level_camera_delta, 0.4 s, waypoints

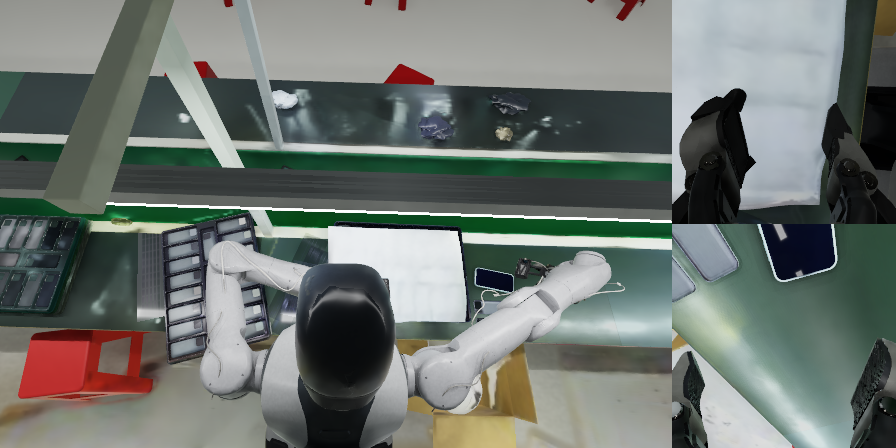R 749 1159 229, -8 100 4, 45 0 89, 105. L 136 1152 163, 55 83 2, 4 -1 -100, 49. Camera 1323, 1 93 37, 100 -1 0

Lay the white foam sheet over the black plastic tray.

R500500500500500500501 L486496505500499500501
